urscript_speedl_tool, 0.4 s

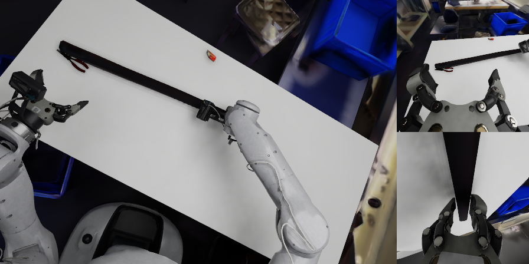R 332 919 217, 20 95 25, 33 -30 89, 33. L -190 739 238, 52 26 82, 84 0 -53, 121. Camera 950, 22 96 17, 98 -22 0

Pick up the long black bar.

speedl(in_tool([-0.013, -0.033, -0.001, 0.28, 0.07, -0.27]), a=5) # right
rq_move(255) # right
speedl(in_tool([0.000, 0.000, 0.000, 0.00, 0.00, 0.00]), a=5) # left
rq_move(0) # left
